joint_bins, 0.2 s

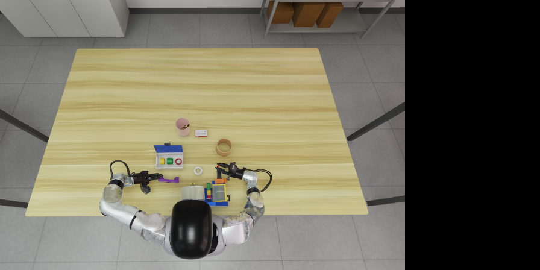R joints -31 -38 56 56 66 -42 69, 295 -108 64, 37 92 -14, -92 38 2, 16. L joints -63 78 -104 23 62 -38 57, 238 178 89, 22 -84 -49, -1 -51 86, 12. Camera 14 -26 1101, 40 0 -92, 0 -100 0

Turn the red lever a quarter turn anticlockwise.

128 128 128 128 128 128 128 13 129 127 129 127 126 129 128 14
